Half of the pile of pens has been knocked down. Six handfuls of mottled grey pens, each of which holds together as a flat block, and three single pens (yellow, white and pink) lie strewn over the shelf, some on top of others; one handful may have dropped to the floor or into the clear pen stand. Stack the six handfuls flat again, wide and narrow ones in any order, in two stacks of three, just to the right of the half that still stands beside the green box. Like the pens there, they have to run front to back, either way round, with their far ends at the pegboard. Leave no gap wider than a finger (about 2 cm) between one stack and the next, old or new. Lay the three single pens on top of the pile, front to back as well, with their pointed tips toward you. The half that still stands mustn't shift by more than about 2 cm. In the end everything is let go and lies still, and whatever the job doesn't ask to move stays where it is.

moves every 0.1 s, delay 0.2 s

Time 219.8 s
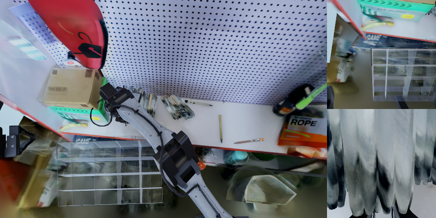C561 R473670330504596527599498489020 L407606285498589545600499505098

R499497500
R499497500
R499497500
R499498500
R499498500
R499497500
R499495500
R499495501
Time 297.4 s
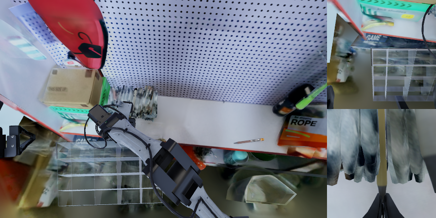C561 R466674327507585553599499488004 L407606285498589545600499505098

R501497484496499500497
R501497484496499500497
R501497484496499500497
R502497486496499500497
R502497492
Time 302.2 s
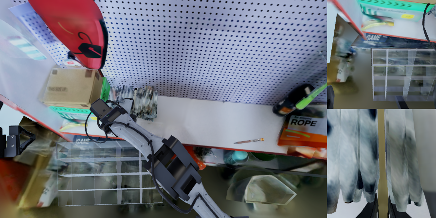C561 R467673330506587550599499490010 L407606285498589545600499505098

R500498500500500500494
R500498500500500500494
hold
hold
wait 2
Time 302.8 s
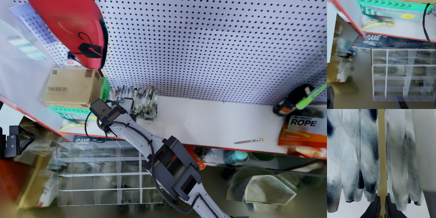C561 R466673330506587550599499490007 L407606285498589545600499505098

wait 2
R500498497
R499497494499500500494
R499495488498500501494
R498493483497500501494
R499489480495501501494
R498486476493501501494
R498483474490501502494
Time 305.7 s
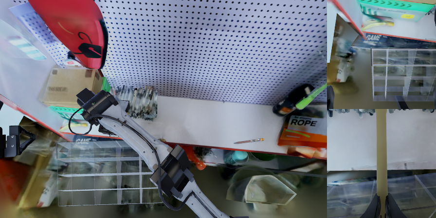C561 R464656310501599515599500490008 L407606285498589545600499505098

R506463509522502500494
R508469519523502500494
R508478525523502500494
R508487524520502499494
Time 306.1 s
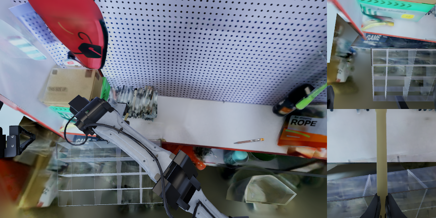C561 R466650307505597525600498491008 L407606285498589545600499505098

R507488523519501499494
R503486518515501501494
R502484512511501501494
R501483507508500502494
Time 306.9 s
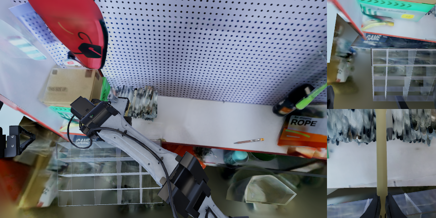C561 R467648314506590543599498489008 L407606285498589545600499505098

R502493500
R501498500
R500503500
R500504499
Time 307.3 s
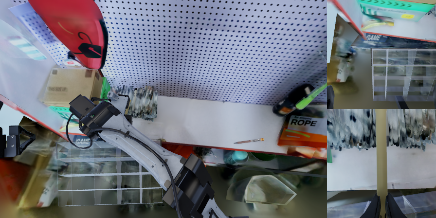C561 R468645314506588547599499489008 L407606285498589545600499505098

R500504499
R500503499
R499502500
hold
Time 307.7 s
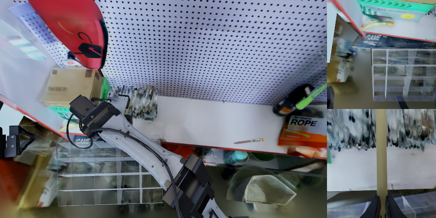C561 R469645314506588547599499489008 L407606285498589545600499505098

hold
R506500507
R513500515501499500494
R522499525
R531497534502499501494
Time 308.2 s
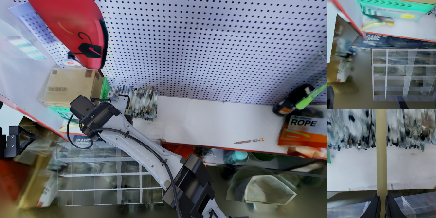C561 R469645315506588547599498490008 L407606285498589545600499505098

R533493540503498502494
R531492540503496503494
R522496537502494504494
R515502535501494504494
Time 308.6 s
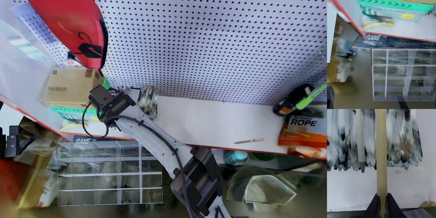C561 R480647325509587548599496488008 L407606285498589545600499505098

R507506528501494503494
R503509523500495503494
R497510514499495502494
R494511508498496502494
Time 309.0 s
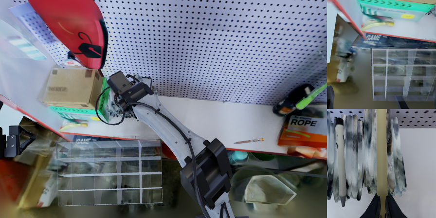C561 R488646336507586551600497491008 L407606285498589545600499505098

R493512505498497502494
R494512504498498502494
R495512504498499502494
R495512503498499502494
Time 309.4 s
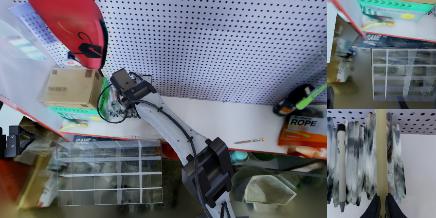C561 R488645337505586551600498494008 L407606285498589545600499505098

R497512503
R498509502
R500504501
hold
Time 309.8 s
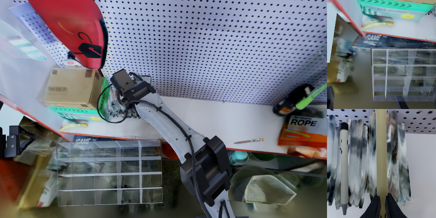C561 R487648338503586551600499495008 L407606285498589545600499505098

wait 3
R501504500
R502509500
R503513500
R503514501
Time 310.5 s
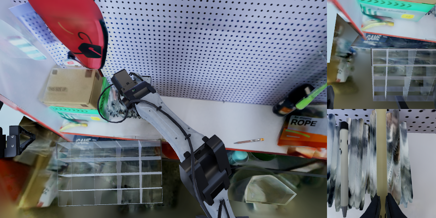C561 R486649338503587550600500495008 L407606285498589545600499505098

R501510502
R500507503
R499506503
R499505502
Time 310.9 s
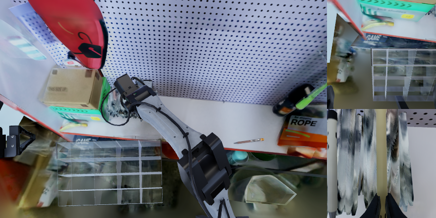C561 R488654338504587549600498495008 L407606285498589545600499505098

R499502502
hold
hold
hold
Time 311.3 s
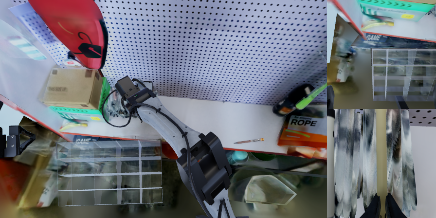C561 R487657339503587550600499495008 L407606285498589545600499505098

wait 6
R501499500
R502500500
R501500499500499500514
R502500499499499500507
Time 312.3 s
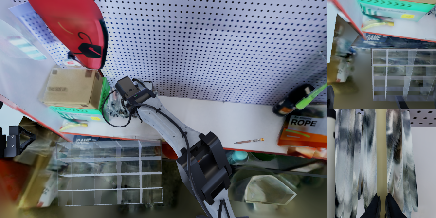C561 R487657339503587550600499495008 L407606285498589545600499505098

R502500498
R503500498
R502500497
R502500497
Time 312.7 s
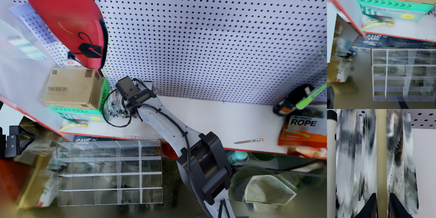C561 R487657339503586551600500496015 L407606285498589545600499505098

R502500497
R502500497499500499508
R502500497499500499508
R502500497499500499505
R502500498
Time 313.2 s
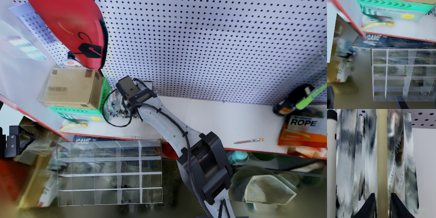C561 R487657339502586550600500496019 L407606285498589545600499505098

R502500498
hold
hold
hold
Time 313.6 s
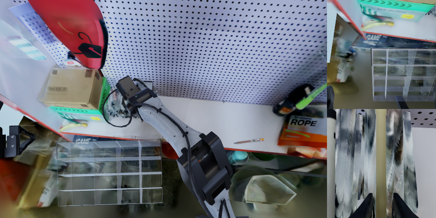C561 R487657339502587550600500496021 L407606285498589545600499505098

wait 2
R500494500501501500507
R499488500501501500507
R499479499
R497470499
R501460499504502502500
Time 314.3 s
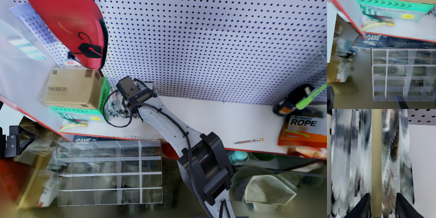C561 R489657338504588548600498496028 L407606285498589545600499505098

R505453498506504503500
R523461494507510503500
R538468493510515503500
R558480490511521502500
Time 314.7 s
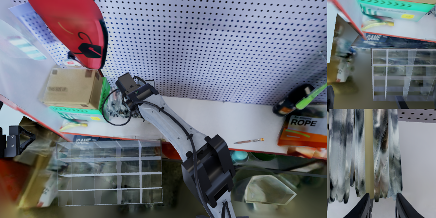C561 R491650335506589546600496495028 L407606285498589545600499505098

R569487492512526501500
R571488496514528501500
R569486497516528501500
R569486497517528500500
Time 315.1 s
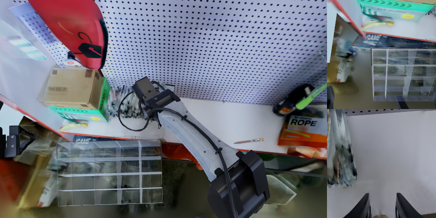C561 R511647326516588545597494477028 L407606285498589545600499505098

R570486496517528499500
R569491495516530498500
R568497494515531498500
R564505492514532497500
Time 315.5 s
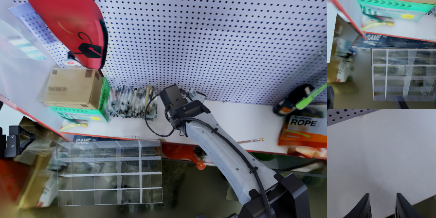C561 R535647320531584545587493452028 L407606285498589545600499505098

R562510491513533496500
R558515491513534496500
R556517491513535495500
R553519491512535495500
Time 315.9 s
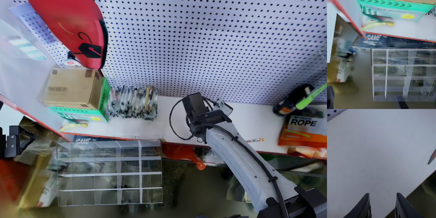C561 R557652313547581536568492427028 L407606285498589545600499505098

R552521491511534494500
R547523492509531494500
R543524492508528494500
R534518496507522494500
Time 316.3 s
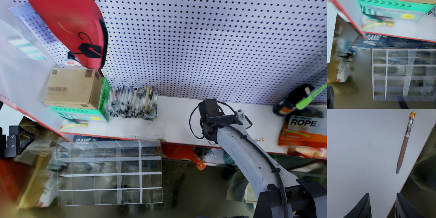C561 R574659306560577521539494408028 L407606285498589545600499505098

R528513499507518494500
R517507503506512495500
R510503505505507495500
R505501507504504495500
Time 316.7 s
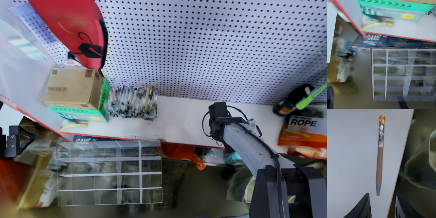C561 R584665302565576509518496402028 L407606285498589545600499505098

R505501507504503495500
R504501507503502496500
R504501506503502496500
R503501505502502496500
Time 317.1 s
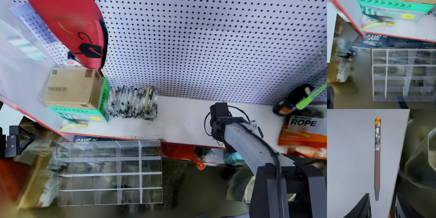C561 R585665302566575508515498401028 L407606285498589545600499505098

R502500504502501497500
R501498504
R501498503
R500498502
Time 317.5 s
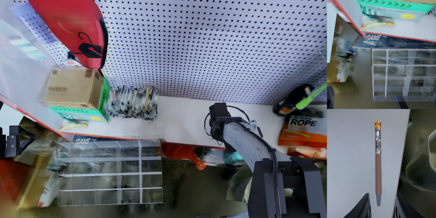C561 R586666303568573508513499401028 L407606285498589545600499505098

R499499501
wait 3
R504503502
R509508502
R514513503
R518519502
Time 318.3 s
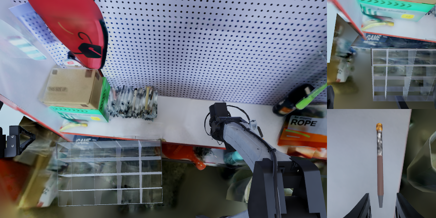C561 R586666304569572509512500401028 L407606285498589545600499505098

R516523500497498501500
R514523500497497501500
R509521501498497501500
R505520501498497502500
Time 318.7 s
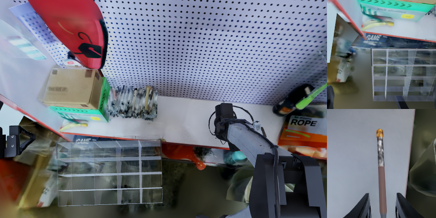C561 R592670305569572508511501401028 L407606285498589545600499505098

R502518501498497502500
R501517499498498502500
R500514498498498502500
R500512497498498502500
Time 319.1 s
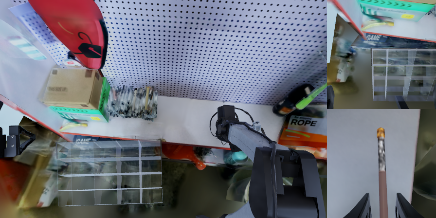C561 R594673305570571509512501401028 L407606285498589545600499505098

R499509496498498502500
R499509495498498502500
R499508495497499502500
R499508495497499502500
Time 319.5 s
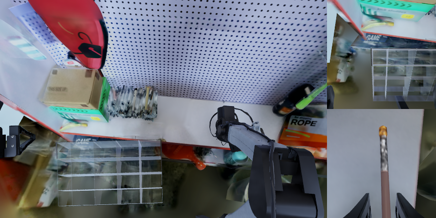C561 R594675306570571509512501401028 L407606285498589545600499505098

R499506496498499502500
R498505497498499502500
R498504498
R498503499
